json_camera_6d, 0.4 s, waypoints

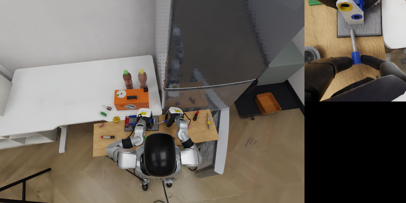R 99 137 1138, -46 51 73, 0 -82 57, 16, tips -19 109 183, -18 138 194, -18 101 111, -38 101 107, -57 105 101. L -7 136 1138, 39 40 83, -2 -90 44, 28, tips 10 102 189, 12 145 196, 12 102 112, 31 108 109, 50 113 101. Camera 1120, -1 -46 -89
{"right": {"position": [0.099, 0.137, 1.138], "rotation": [-0.887, -0.261, -0.380, -0.003, -0.821, 0.570], "gripper": 0.016, "thumb": [-0.019, 0.109, 0.183], "index": [-0.018, 0.138, 0.194], "middle": [-0.018, 0.101, 0.111], "ring": [-0.038, 0.101, 0.107], "little": [-0.057, 0.105, 0.101]}, "left": {"position": [-0.007, 0.136, 1.138], "rotation": [-0.919, 0.187, 0.347, -0.015, -0.897, 0.442], "gripper": 0.028, "thumb": [0.010, 0.102, 0.189], "index": [0.012, 0.145, 0.196], "middle": [0.012, 0.102, 0.112], "ring": [0.031, 0.108, 0.109], "little": [0.050, 0.113, 0.101]}}

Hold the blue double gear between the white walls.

{"right": {"position": [0.096, 0.136, 1.138], "rotation": [-0.764, -0.396, -0.509, 0.026, -0.807, 0.590], "gripper": 0.000, "thumb": [-0.019, 0.109, 0.183], "index": [-0.018, 0.137, 0.193], "middle": [-0.018, 0.101, 0.111], "ring": [-0.038, 0.101, 0.107], "little": [-0.057, 0.105, 0.101]}, "left": {"position": [-0.007, 0.136, 1.138], "rotation": [-0.919, 0.186, 0.346, -0.016, -0.897, 0.441], "gripper": 0.000, "thumb": [0.010, 0.102, 0.189], "index": [0.012, 0.144, 0.195], "middle": [0.012, 0.102, 0.112], "ring": [0.031, 0.108, 0.109], "little": [0.050, 0.113, 0.101]}}
